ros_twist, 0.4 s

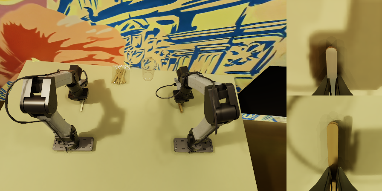R 248 -262 34, 0 0 -100, 18 -98 0, 9. L 258 311 13, -1 0 -100, 0 -100 0, 9. Camera -192 -32 925, 47 -2 -88, 1 -100 2

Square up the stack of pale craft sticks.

right_twist: {linear: {x: -0.001, y: 0.000, z: -0.005}, angular: {x: 0.00, y: 0.00, z: 0.00}}
right_gripper: {position: 0.006}
left_twist: {linear: {x: 0.002, y: 0.000, z: -0.004}, angular: {x: 0.00, y: -0.01, z: 0.00}}
left_gripper: {position: 0.005}
